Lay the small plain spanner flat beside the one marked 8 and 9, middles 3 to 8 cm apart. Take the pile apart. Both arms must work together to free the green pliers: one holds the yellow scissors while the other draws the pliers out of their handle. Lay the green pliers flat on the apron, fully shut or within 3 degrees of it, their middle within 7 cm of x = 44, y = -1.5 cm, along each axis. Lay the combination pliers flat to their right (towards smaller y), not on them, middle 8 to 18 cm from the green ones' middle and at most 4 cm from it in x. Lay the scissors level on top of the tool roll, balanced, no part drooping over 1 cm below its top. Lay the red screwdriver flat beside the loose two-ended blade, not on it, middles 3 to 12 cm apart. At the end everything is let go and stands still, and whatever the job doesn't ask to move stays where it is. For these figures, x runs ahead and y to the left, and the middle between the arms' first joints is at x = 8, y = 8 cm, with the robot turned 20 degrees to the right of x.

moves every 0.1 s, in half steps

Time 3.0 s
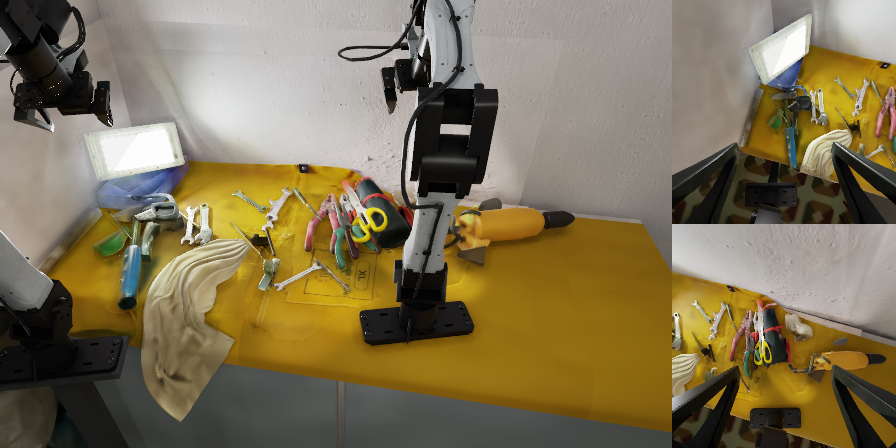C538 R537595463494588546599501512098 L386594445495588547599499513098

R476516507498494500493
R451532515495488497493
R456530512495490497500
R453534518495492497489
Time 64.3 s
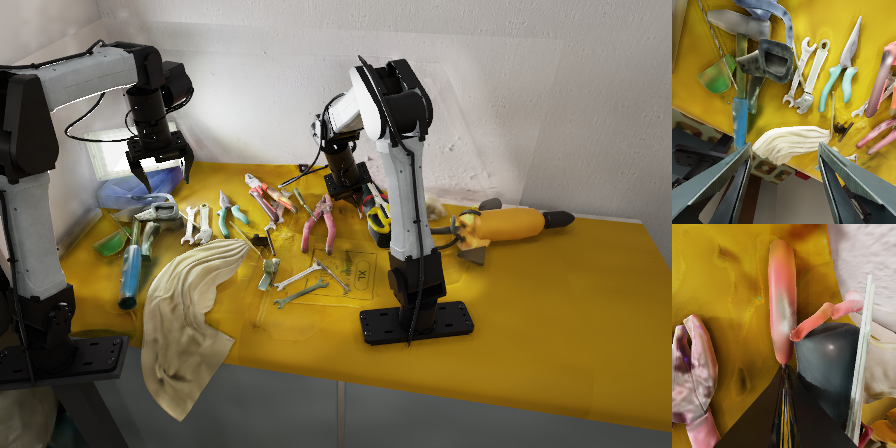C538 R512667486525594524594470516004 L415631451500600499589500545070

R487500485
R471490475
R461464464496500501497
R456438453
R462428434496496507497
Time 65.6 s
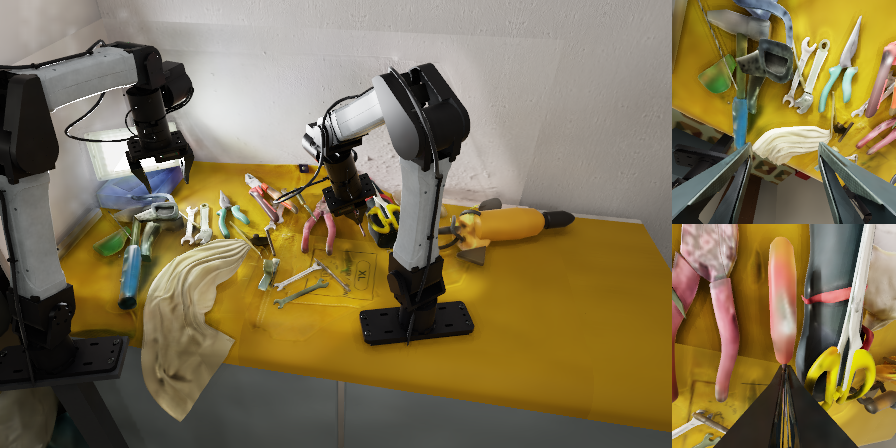C538 R512658456523595520594473522004 L415631451500600499589500545070

R488476419508496520497
R485474443508496518497
R484482445506498518497
R486494439505498515497
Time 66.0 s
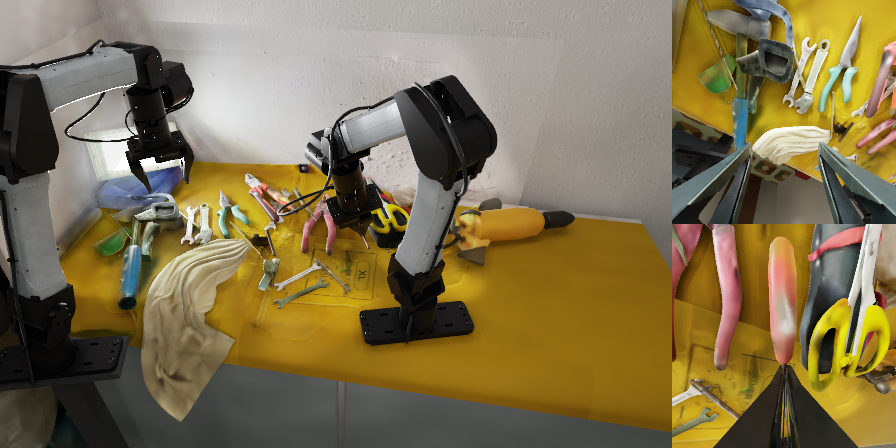C538 R513658446519596521594476524004 L415631451500600499589500545070

R487500425505498515497
R485494443505498515497
R482500463505502515497
R481510475505502514497
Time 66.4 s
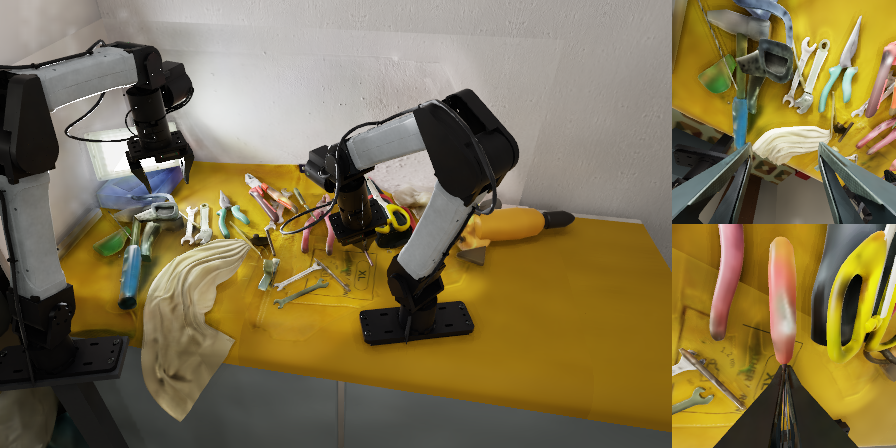C538 R514661436517596521594478525004 L415631451500600499589500545070

R481516477505502514497
R477510484507502514497
R472500496508502516497
R472498504508502516497
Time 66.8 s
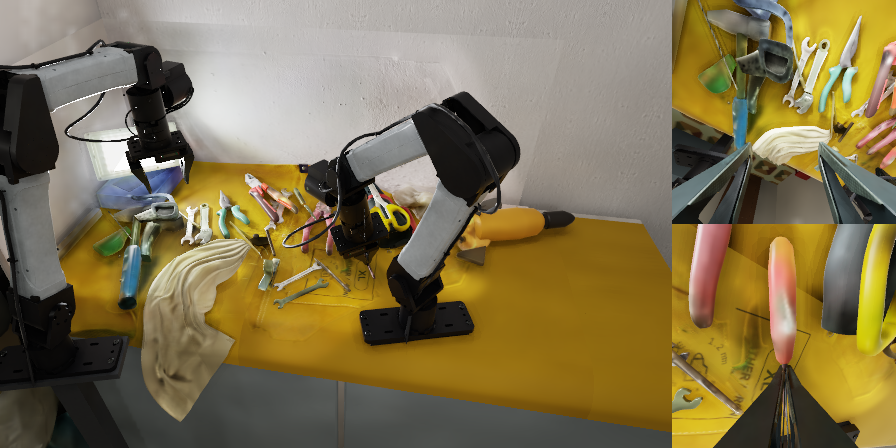C538 R514665433518596520594477525004 L415631451500600499589500545070

R474500504509500514497
R474502504507500514497
R474504504507500514497
R474504504506500512497
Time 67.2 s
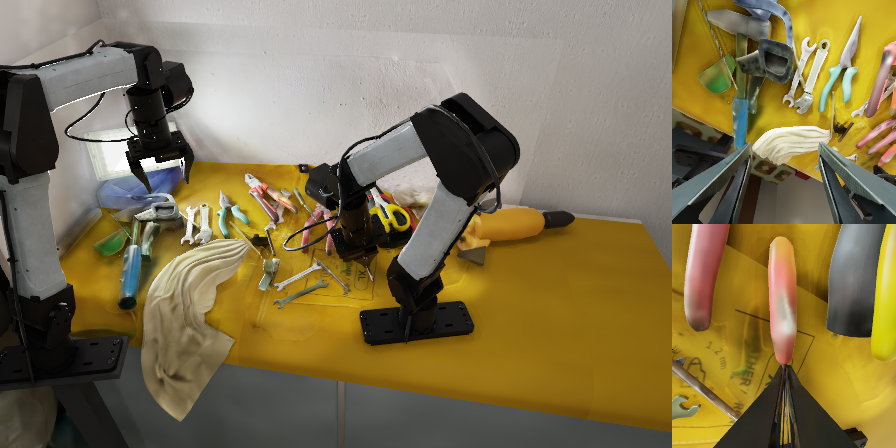C538 R514667433517596521595478524005 L415631451500600499589500545070

R475502502506498512497
R477500501504498511497
R480498499502498511497
R480496499502498511497
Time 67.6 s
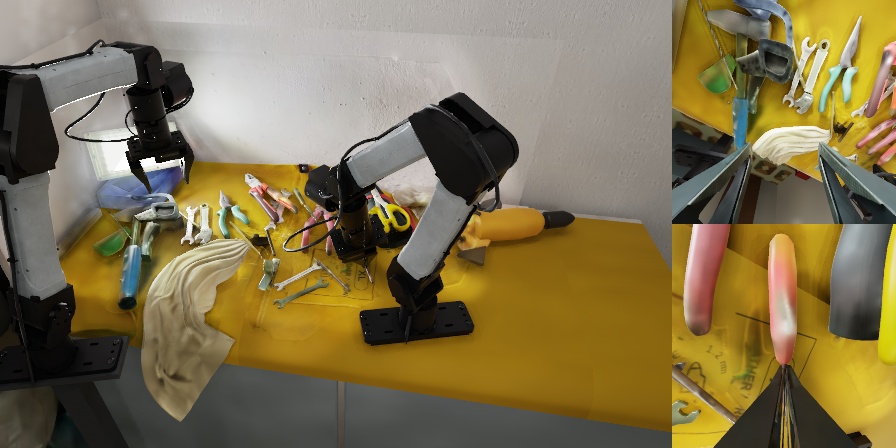C538 R514667433517596522595478523004 L415631451500600499589500545070

R480496497500496508497
R480496497500496508497
R482494496500496508497
R486494497501498506497
